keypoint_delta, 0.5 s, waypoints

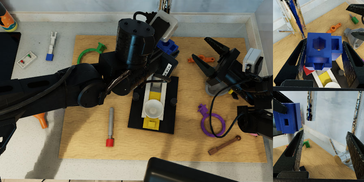R 170 485 299, -77 -27 58, 59 2 80, 60. L 71 448 281, 55 49 68, 78 0 -63, 46. Camera 706, 0 93 36, 100 0 0

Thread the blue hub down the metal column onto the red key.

R500500500497500496503500504 L500518499489503507511503490
